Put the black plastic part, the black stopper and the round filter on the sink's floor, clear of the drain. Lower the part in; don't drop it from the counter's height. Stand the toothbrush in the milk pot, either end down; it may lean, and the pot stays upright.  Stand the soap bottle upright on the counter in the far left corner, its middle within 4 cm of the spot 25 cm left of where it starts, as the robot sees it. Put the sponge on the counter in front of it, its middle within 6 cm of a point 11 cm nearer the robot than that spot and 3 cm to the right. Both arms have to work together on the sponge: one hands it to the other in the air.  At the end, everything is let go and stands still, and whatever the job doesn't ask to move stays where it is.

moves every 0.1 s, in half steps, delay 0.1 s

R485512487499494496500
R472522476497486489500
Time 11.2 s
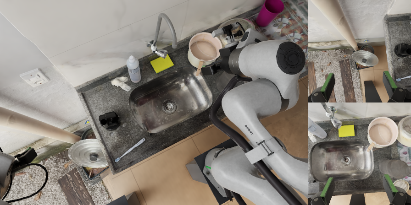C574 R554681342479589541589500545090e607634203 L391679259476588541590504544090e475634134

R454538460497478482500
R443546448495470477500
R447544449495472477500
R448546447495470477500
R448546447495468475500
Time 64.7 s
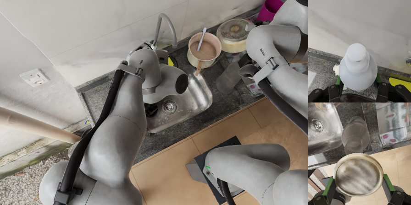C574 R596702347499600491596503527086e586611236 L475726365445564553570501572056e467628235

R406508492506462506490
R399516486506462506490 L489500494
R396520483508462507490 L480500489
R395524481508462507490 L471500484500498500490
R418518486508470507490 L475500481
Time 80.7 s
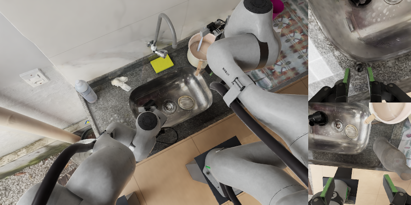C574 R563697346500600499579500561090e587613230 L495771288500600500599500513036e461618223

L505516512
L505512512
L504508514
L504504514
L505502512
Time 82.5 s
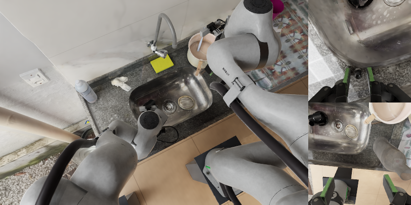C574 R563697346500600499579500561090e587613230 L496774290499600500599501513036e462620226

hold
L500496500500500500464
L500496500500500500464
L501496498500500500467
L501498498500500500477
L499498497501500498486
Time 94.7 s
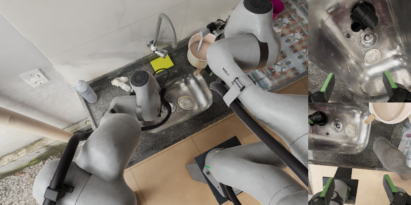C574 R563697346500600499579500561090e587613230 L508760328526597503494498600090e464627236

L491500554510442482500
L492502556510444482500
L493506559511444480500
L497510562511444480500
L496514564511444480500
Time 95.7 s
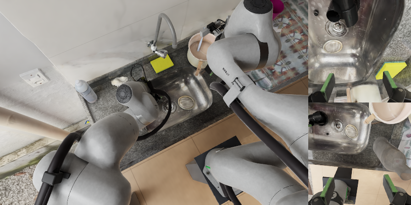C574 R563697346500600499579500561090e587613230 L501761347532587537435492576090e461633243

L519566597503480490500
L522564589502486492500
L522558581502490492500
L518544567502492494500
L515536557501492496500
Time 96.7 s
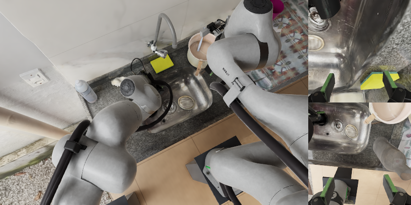C574 R563697346500600499579500561090e587613230 L502773362532585542429492570090e462647254

L520528536
L519526531
L519522527
L516518522
L517514518
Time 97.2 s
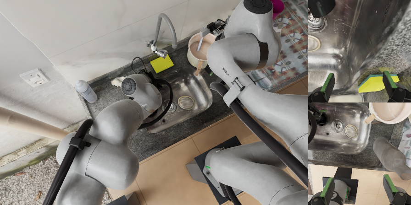C574 R563697346500600499579500561090e587613230 L502775364532585542429492570090e463650255

L515512518
L516512516
L515512513
L511510510
L506506506
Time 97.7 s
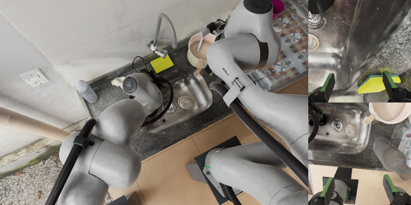C574 R563697346500600499579500561090e587613230 L504776366532585542428493569090e465651256

L501502503
hold
L496498499
L499496497
L499498497
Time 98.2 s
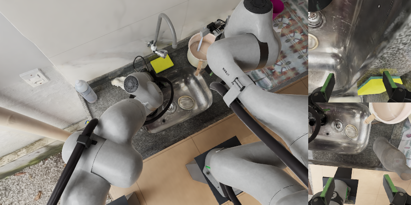C574 R563697346500600499579500561090e587613230 L504777367532585542428493569090e466653256

L499498497
L499498497
L499498497
L499498497
L499498497
L506498500
L513498504
L527498507
L539498510
L550500508500496500500
L558502504
L560506503502492501500
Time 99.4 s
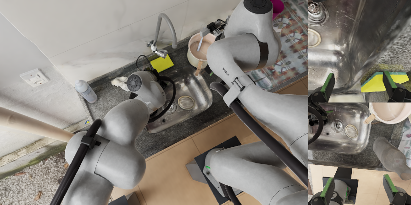C574 R563697346500600499579500561090e587613230 L509776367533585541428494569090e468653255

L560508503502490501500
L559510507504490501500
L555510512503488503500
L551510517503488503500
L548510520505488504500
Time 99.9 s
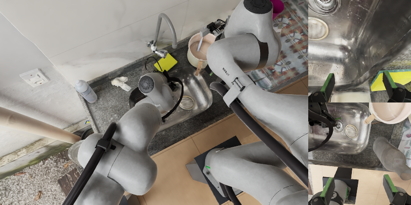C574 R563697346500600499579500561090e587613230 L521776366531585542424495565090e477655253

L535510516504492501500
L522510511504494501500
L497508503
L476506496
L456500500507498498500
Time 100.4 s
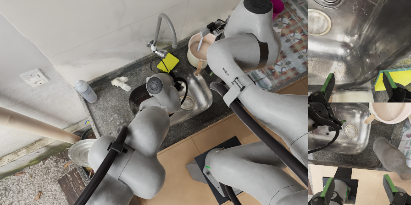C574 R563697346500600499579500561090e587613230 L525776366530585543423495563090e481657252

L437496505510498495500
L447494502508500496500
L449486509508500496500
L461480510509500497500
L472478510510500495500
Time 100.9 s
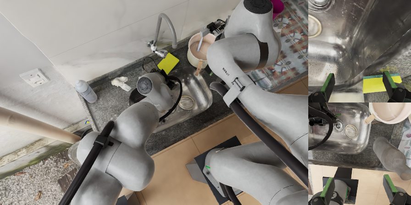C574 R563697346500600499579500561090e587613230 L516776370532583546422496562090e472657256

L474480508509500497500
L477486505507500498500
L480488504506500500500
L484488503506500500500
L486488504506500500500
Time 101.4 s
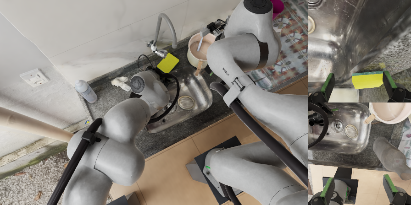C574 R563697346500600499579500561090e587613230 L512774372534581547422497562090e466657258

L485488506507500498500
L482488509507500498500
L485490508506500500500
L490492505506500502500
L497494501506500502500
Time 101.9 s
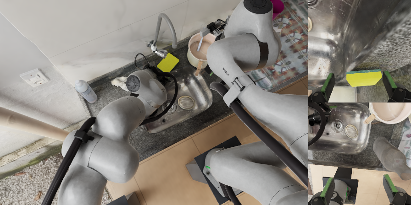C574 R563697346500600499579500561090e587613230 L509773374536580548422497563090e463656259

L503494499
L502494501
L497496501
L498498499
L498498499
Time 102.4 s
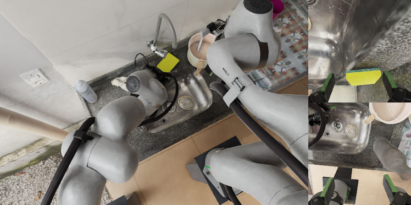C574 R563697346500600499579500561090e587613230 L509773374536579549422496563090e463656259

hold
L498502499
L499504497
L499504497
L499504497
L499504497
L501504504
L502504513
L510504526
L516504535
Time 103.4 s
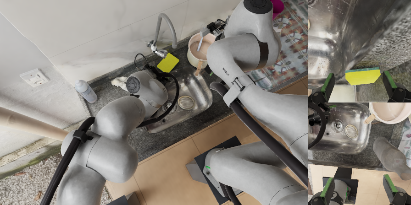C574 R563697346500600499579500561090e587613230 L509772374535579550422495563090e463657259

L520504536
L526504536
L527506534
L525506533
L524506531
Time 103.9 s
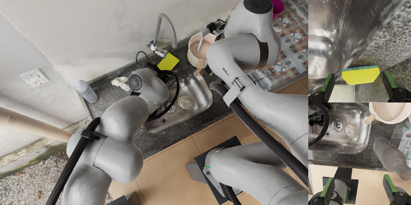C574 R563697346500600499579500561090e587613230 L511773378535579551422494562090e466659259

L519504525
L519504525
L519502525
L521502526
L518502523
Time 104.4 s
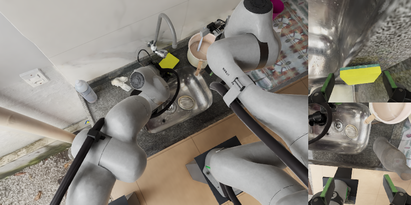C574 R563697346500600499579500561090e587613230 L513773380535579551422494562090e468662259

L515502518
L512504514
L511502512
L511502512
L511502512
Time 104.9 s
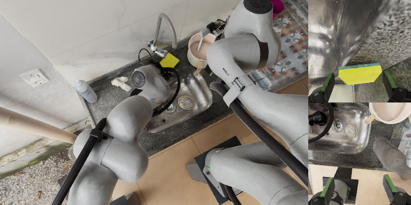C574 R563697346500600499579500561090e587613230 L514773381535579551422494563090e469663259

L510500509
L506502506
L503502503
hold
hold
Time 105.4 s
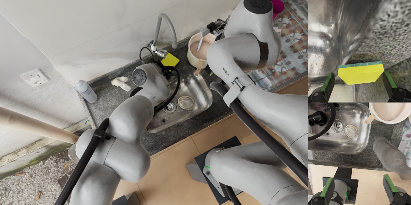C574 R563697346500600499579500561090e587613230 L515773383535579550422495563090e470664259

hold
hold
hold
L499498497500500500460
L499498497500500500460
L499498497500500500460
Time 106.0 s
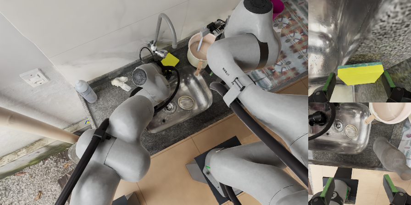C574 R563697346500600499579500561090e587613230 L515774383535579550422495563082e471664259

L499498497500500500460
L499498497500500500460
L499498497500500500460
L499498497500500500460
L499498497500500500460
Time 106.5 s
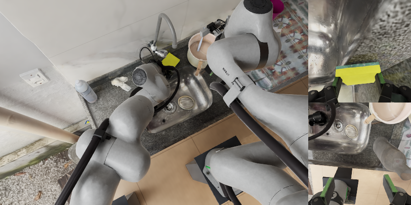C574 R563697346500600499579500561090e587613230 L515774383535579550422495562065e470664259

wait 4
L499486491
L497472482
L496458473
L497450465
L494446460
L493446458
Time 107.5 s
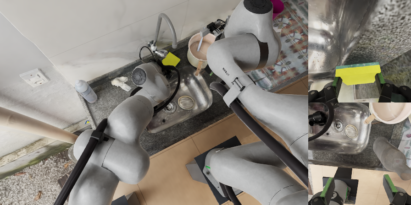C574 R563697346500600499579500561090e587613230 L515769381536579550422495563065e470660258

L493462464
L492476472
L494488479
L494496485
L495498490
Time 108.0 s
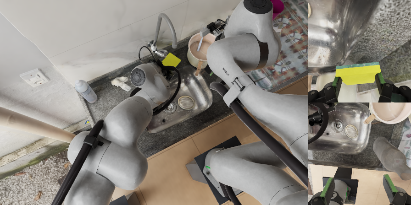C574 R563697346500600499579500561090e587613230 L515764377536579549422496563065e469653255

L496496494
L499496497
L500494500
L499496502
hold
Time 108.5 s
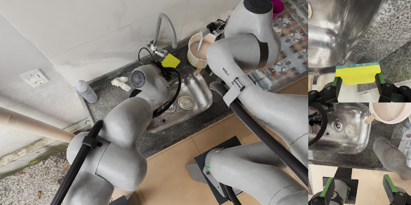C574 R563697346500600499579500561090e587613230 L514763376535579550422495562065e469652255

hold
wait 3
R484516491501492503500 L497490484500506500490
R468530483503484505500 L492478468500510500490
R450550473506474508500 L484466451500516500490
R435560466508468509500 L476454438500518500490
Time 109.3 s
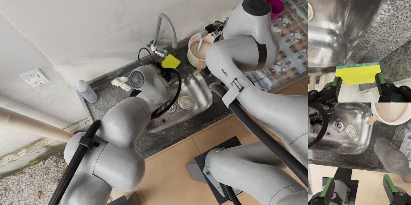C574 R561699345499600499577501564090e587613230 L514762375537579549424495565065e467650254

R435560462508468509500 L475452435500520500490
R433560459507466511500 L468456431497518501490
R433560461509464511500 L465462426497518501490
R431562461508464513500 L464468423496520501490
R429564460508464513500 L459476419496518499490
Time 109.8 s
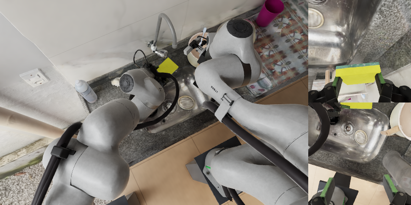C574 R549711340493600502562503578090e590613229 L509755365541578547431493572065e458640250

R429564458508464513500 L452480421496518499490
R429562458508462513500 L449482423496516499490
R429562460506462513500 L444488425497514497490
R427564459506462513500 L443490429497512497490
R426566461506464513500 L441494430497510497490
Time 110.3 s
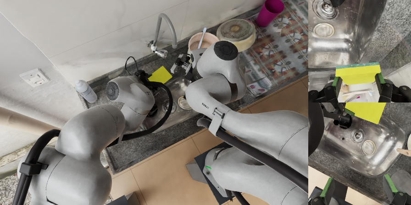C574 R537723333486599504544502590090e594613230 L499753353544579542438493578065e449632244

R426568463505464512500 L440494432497510497490
R426568463505462512500 L440494432497508497490
R427568466503462511500 L441494435497508495490
R420562468502462513500 L439492434497508495490
R415556470501462515500 L438492433499508496490
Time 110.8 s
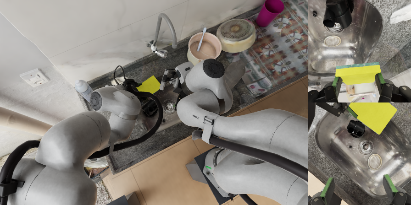C574 R524735326478597505523501597090e595611239 L487754341546580539442494581065e442626237

R418548475499464515500 L442490439499508496490
R413538478499464515500 L442488439500508494490
R406528484497464516500 L442488439500508494490
R404520490497466516500 L445486442500508494490
R399514494497466516500 L443486442499506496490
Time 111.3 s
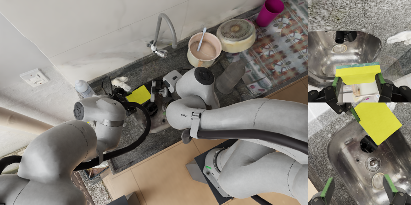C574 R508742320466594498499502600090e590608254 L473755327548580536446494584065e438620230

R396514496499466516500 L441486441499506496490
R399514499499468515500 L444486446502506494490
R398516498499466515500 L442486445502506494490
R396516498499464515500 L440486445502506494490
R398516496498466514500 L443486448500506494490
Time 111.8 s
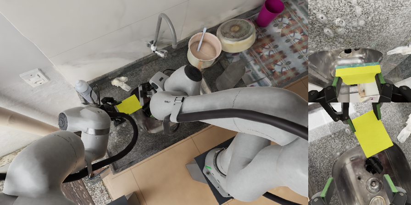C574 R491743317457589489480502598090e581608264 L461756316549580534449494586065e437617223

R403514496498466514500 L448486454500506494490
R408514498496470513500 L454486460500506494490
R419512497496472511500 L462486467501506496490
R429510498496476511500 L469486473501506496490
R444508499498480508500 L479484481501506496490
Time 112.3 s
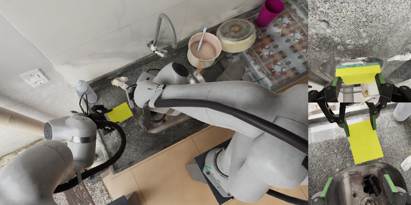C574 R479745316452586481465501594090e569609268 L452757308550580533451494587065e436614218

R452506499498484508500 L483484486499504496490
R459506497498486506500 L485484489499504496490
R461504496498486506500 L486486491500504494490
R464504495498488506500 L486486491500504494490
R464504495498488506500 L485486493500504494490
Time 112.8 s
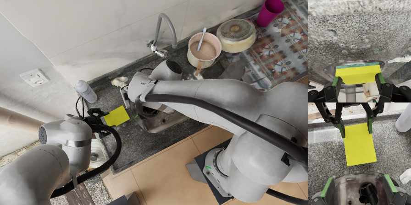C574 R473745316450584477459500591090e563610269 L449757304550580533452494588065e436613216

R465504493498488506500 L485486493499504496490
R466504493499488504500 L487486496
R472502495499490504500 L492486499
R477502494499492502500 L497486503
R481502494 L501486504
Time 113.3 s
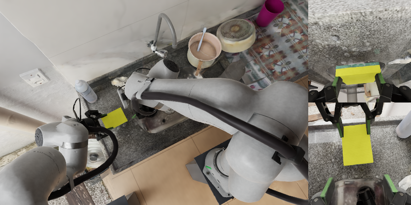C574 R469746315449582475455499589090e560611270 L446757302551580532453494588065e436613214

R483502493 L500486506502502494490
R483502493 L500486506
R485500493 L498490508
R487502496 L500494506
R492502499 L500498506
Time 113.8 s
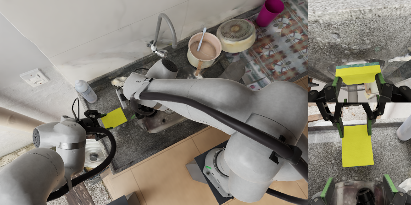C574 R468746315449582474453499589090e559611270 L446755302553579532454495589065e436613214

L503500505
L503502505
L503502505
L501502504
L501502503
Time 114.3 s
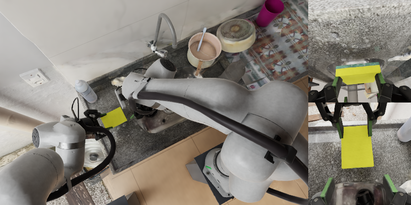C574 R467746315450582473453499588090e557612270 L446755303553579532454494589065e436613213

L501504503
L501504503
L501504503
L501504503
L499504502
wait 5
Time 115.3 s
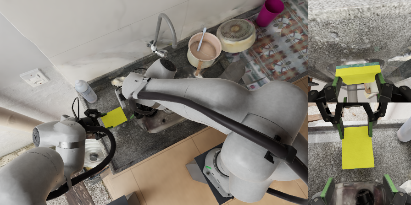C574 R467746315450582473453499588090e557612270 L447755303553578532454495589065e436613214

hold
R497508495
R492518493
R486532491
R480546489500496500500
R475554488
R470552490
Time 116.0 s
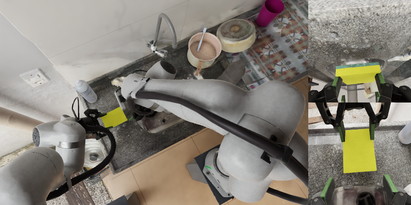C574 R465749312448581473453499588090e555613270 L447755303553578532454495589065e436613214

R470544495
R470534496
R473526498
R475522498
R479520500
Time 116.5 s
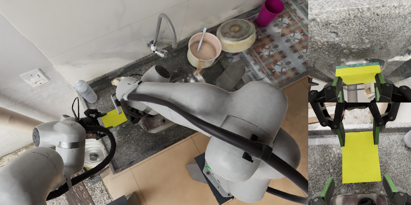C574 R461753310448581472452500588090e549615271 L447755303553578532454495589065e436613214

R479520500
R479520500
R481520500
R487520502
R492518506
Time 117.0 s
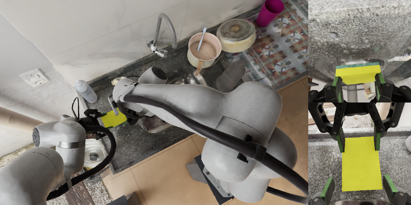C574 R458754309448581471451500587090e547615271 L446755303553579532454495589065e436613214

R496518507
R496516507
R496516507
R498514508
R498512508
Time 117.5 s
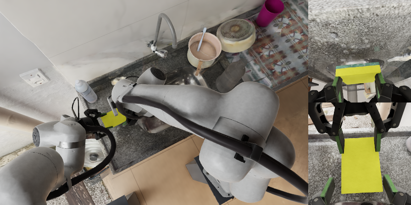C574 R458755309449581472451500587090e546616271 L446755303553579532454495589065e436613214

R500506506
R501502504
hold
R501496503
hold
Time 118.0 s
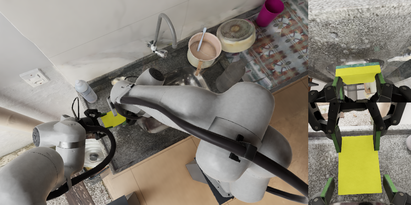C574 R457756310450582473452499587090e544617271 L446755303553579532454495589065e436613214

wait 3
R501496498
R501496496
R501496496
R501496496500500500460
R501496498500500500460
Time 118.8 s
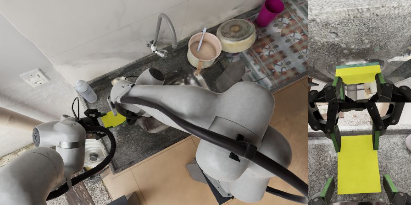C574 R457756310449582473452499588089e544617271 L446755303553579532454495589065e436613214

R501496498500500500460
R501498498500500500460
R503498499500500500460
R503500497500500500460
R503500497500500500460
